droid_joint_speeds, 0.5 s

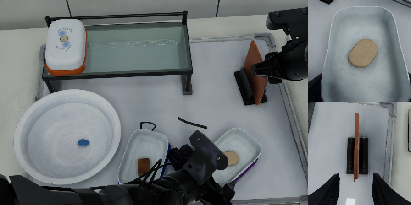R joints 12 96 -68 -4 36 5, 413 -242 163, 50 6 -86, 12 -99 0, 35. L joints -61 118 -59 -36 -15 28, 255 -117 51, 46 -58 -67, -78 -62 0, 77. Camera 2 7 729, 52 -2 -85, -5 -100 -1

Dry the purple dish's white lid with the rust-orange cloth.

[0.00, 0.00, 0.00, 0.00, 0.00, 0.00, 0.64, 0.24, -0.43, 0.44, 0.22, -0.13, 0.26, 0.34]
